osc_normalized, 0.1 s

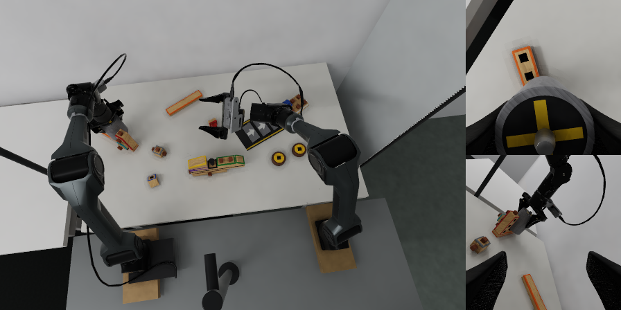R 381 59 205, 27 96 -7, 71 -15 69, 88. L 439 402 101, 12 11 -99, 64 -77 -1, 70. Camera -46 -5 908, 37 -2 -93, -9 -100 -2

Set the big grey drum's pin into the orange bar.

[0.000, 0.000, 0.000, 0.000, 0.000, 0.000, -0.87, 0.000, 0.000, 0.000, 0.000, 0.000, 0.000, 0.39]
